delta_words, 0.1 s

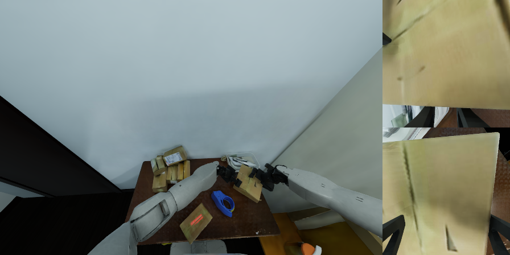R 434 747 289, -11 97 22, 75 22 -62, 89. L 315 784 330, 75 66 2, -53 62 -57, 22. Base. Camera 932, 0 67 74, 100 0 0

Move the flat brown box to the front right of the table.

R right 8 down 20 near 19 cw 4 tipleft 1 close 1 L right 11 down 22 near 10 cw 4 open 1
